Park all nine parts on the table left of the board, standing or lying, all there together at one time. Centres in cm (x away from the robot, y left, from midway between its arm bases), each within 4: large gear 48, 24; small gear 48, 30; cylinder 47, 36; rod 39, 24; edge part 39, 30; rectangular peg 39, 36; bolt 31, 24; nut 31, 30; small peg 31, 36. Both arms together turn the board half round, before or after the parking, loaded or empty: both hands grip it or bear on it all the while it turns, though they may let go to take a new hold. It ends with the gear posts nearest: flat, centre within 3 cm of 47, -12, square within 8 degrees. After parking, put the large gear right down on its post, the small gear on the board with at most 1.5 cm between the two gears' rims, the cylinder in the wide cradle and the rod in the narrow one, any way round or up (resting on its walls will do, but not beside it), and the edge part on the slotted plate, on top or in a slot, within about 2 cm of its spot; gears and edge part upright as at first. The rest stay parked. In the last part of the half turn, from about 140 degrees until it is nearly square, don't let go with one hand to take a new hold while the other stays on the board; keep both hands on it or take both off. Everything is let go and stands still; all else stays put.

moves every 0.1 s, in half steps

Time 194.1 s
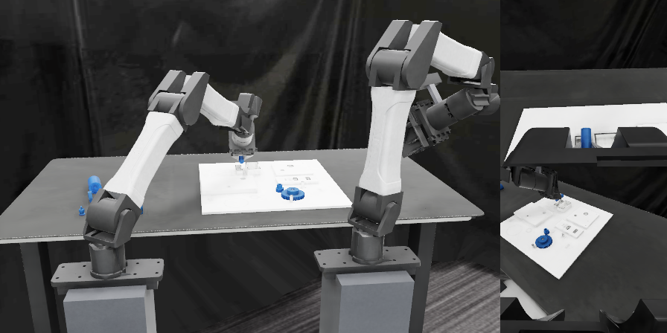C519 R597589531448558563576499565048 L495614605494549587600500507013

L489524493494494501490
L491524493494494501490
L495522492494496503490
L495520494
L498512496
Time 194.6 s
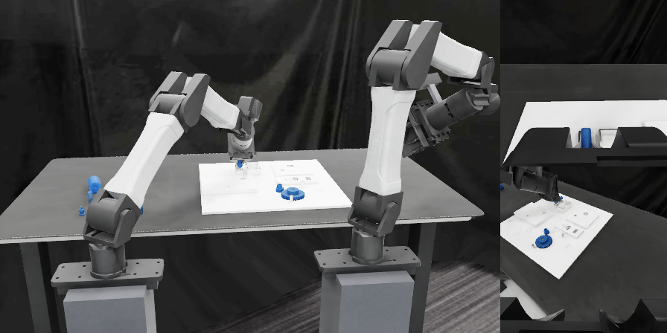C519 R597589531448558563576499565048 L493618604491552585599501510013

hold
L502492502
L502490504
L502490504
L502490504
L502492504
L500492502
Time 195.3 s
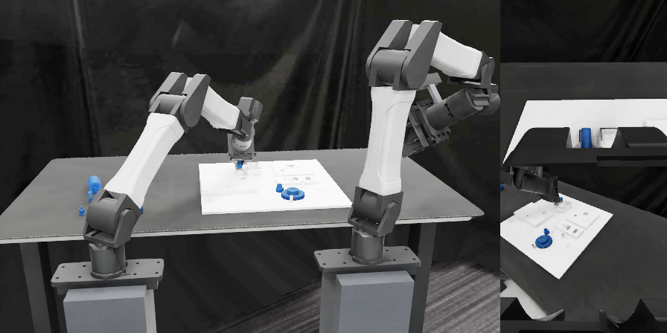C519 R597589531448558563576499565048 L493618603490552585599501511013

L500494502
L502494502
L502496502
L502502502
L500510502500502498490
L500510502500502498515
L502510502500502498515
L502510502500502498514
L502510502
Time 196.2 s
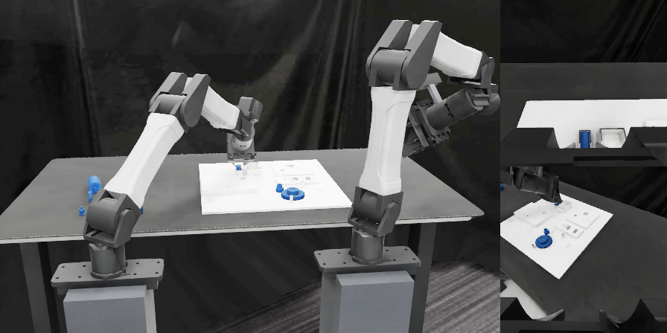C519 R597589531448558563576499565048 L493618604490552585599501511027

L502510502
L502510502
L502510502
L502510502
L500496500500502500500
